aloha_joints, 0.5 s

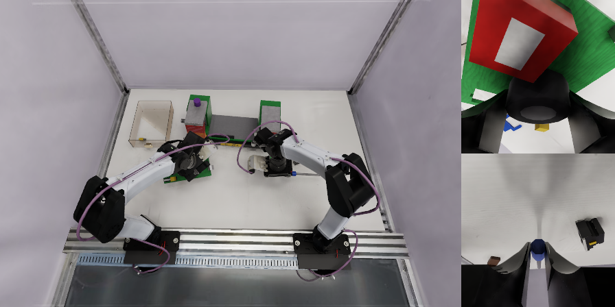R joints 36 98 68 -62 9 -54, 250 -193 73, 6 -15 -99, 100 1 6, 18. L joints -33 79 51 -37 -14 20, 265 199 84, 47 0 -89, -67 -65 -35, 66. Camera -173 12 956, 50 1 -87, 2 -100 -1
[-0.580, 1.386, 0.884, -0.649, -0.246, 0.344, 0.74, 0.628, 1.710, 1.186, -1.084, 0.160, -0.943, 0.20]

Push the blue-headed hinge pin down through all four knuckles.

[-0.714, 1.340, 0.772, -0.351, -0.501, 0.456, 0.28, 0.438, 1.581, 1.312, -1.225, 0.138, -0.864, 0.00]
